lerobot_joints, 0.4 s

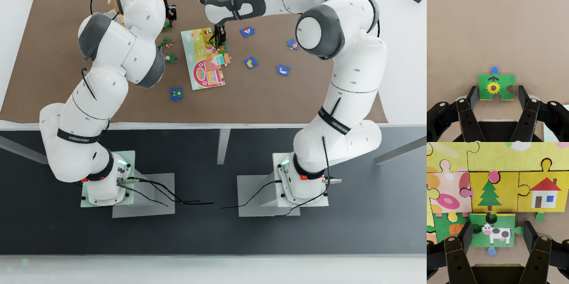R joints 9 31 24 -99 -15 128 -61, 571 -64 14, 0 1 -100, 98 20 0, 64. L joints 111 -49 -119 -92 -46 115 4, 646 191 9, 0 0 -100, 4 -100 0, 68. Camera -250 -27 913, 33 -1 -94, 0 -100 1
{"right_j1.pos": 9.1, "right_j2.pos": 30.7, "right_j3.pos": 23.8, "right_j4.pos": -99.1, "right_j5.pos": -15.2, "right_j6.pos": 127.6, "right_j7.pos": -61.3, "right_grip.pos": 73, "left_j1.pos": 111.0, "left_j2.pos": -49.4, "left_j3.pos": -119.3, "left_j4.pos": -92.4, "left_j5.pos": -46.4, "left_j6.pos": 114.7, "left_j7.pos": 3.8, "left_grip.pos": 77}

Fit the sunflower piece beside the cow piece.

{"right_j1.pos": 9.6, "right_j2.pos": 31.2, "right_j3.pos": 23.3, "right_j4.pos": -98.5, "right_j5.pos": -16.1, "right_j6.pos": 127.4, "right_j7.pos": -60.4, "right_grip.pos": 62, "left_j1.pos": 111.5, "left_j2.pos": -49.9, "left_j3.pos": -119.5, "left_j4.pos": -91.7, "left_j5.pos": -46.4, "left_j6.pos": 114.6, "left_j7.pos": 3.7, "left_grip.pos": 77}
